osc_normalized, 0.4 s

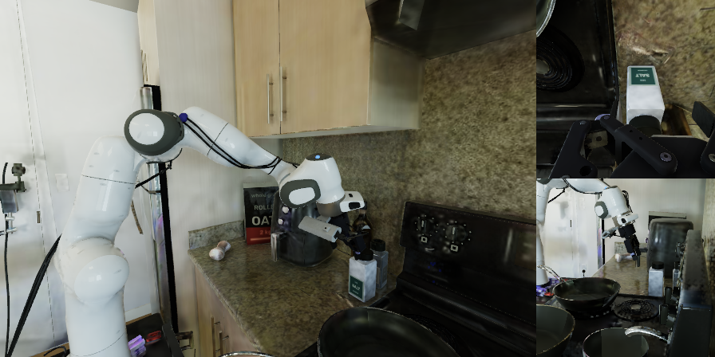R 649 -251 184, 38 -3 -93, 9 100 0, 88. Camera 27 -648 530, 61 78 -14, 79 -62 -2

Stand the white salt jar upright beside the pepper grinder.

done
